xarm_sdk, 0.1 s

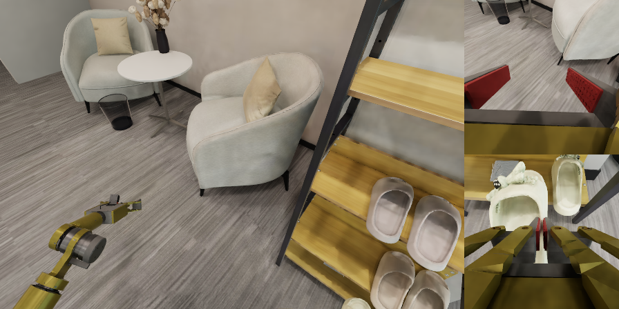R 160 -510 217, 51 -37 -77, -59 -81 0, 4. L 566 409 539, 74 -1 -67, 0 -100 1, 83. Base. Camera 61 -1 1300, 71 -1 -70, -1 -100 0
right.set_servo_cartesian([159.5, -509.8, 217.0, 179.9, -39.4, -35.8])
right.set_gripper_position(42)
left.set_servo_cartesian([565.7, 408.7, 539.1, 179.1, -47.9, 0.5])
left.set_gripper_position(850)
base.move(0.0, 0.0, 0.0)

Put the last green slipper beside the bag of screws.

right.set_servo_cartesian([167.7, -517.4, 213.0, 179.5, -39.8, -36.2])
right.set_gripper_position(0)
left.set_servo_cartesian([565.8, 408.5, 539.3, 179.1, -47.8, 0.4])
